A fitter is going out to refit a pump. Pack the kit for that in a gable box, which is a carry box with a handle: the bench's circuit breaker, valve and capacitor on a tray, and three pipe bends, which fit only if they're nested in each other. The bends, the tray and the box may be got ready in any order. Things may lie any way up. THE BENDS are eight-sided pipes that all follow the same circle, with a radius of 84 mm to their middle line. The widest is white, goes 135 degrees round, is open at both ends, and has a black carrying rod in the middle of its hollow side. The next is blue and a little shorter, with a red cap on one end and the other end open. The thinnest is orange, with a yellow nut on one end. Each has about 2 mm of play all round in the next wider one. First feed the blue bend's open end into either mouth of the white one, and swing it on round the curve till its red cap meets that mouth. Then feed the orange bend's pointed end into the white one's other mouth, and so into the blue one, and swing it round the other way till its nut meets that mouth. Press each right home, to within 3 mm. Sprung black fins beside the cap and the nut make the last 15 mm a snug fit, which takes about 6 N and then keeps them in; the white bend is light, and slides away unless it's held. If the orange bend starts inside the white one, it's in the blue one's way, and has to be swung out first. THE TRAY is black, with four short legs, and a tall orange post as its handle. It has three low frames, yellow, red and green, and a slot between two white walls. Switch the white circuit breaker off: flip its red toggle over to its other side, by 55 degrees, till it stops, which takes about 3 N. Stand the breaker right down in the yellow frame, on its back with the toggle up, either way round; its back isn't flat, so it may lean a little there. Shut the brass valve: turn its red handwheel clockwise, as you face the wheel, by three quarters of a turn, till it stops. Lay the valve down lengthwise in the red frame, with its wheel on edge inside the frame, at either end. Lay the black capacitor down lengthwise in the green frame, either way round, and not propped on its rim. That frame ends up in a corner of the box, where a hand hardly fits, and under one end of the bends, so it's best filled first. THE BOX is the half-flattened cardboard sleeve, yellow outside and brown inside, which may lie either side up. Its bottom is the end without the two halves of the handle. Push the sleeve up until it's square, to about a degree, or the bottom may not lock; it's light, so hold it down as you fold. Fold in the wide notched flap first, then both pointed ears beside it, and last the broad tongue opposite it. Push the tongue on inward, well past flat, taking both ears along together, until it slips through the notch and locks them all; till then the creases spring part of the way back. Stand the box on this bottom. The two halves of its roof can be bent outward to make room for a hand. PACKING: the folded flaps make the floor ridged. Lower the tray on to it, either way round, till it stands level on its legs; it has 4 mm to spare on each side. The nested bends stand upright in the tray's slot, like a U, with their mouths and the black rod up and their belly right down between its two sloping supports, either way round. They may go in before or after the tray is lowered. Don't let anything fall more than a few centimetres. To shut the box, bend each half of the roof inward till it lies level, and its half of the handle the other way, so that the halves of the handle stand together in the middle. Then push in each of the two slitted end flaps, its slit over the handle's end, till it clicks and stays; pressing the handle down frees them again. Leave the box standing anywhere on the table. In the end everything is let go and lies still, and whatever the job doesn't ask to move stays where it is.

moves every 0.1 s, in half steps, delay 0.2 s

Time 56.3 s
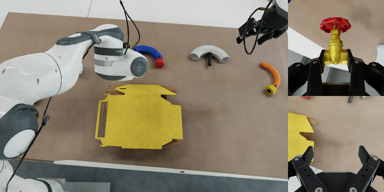C565 R592658375473596506595526515087e603605252 L467717409464568564434530431039e418616291

R423524486520478527500 L493454464486502469490
R417524486522478528500 L495454462485502465490
R429520487520480525500 L497458464488502469490
R427524486522480524500 L493454466488502469490
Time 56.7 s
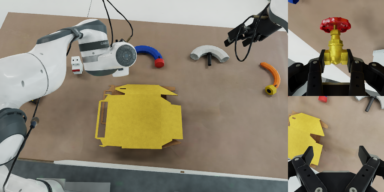C565 R581661375460591510589536528087e603604249 L467714406476578558439534428039e414613286

R419524488524480528500 L495452462485500465490
R431518487522482524500 L497456466488502471490
R427522488524482524500 L493452466488502469490
R421520488526482526500 L495450466485500465490
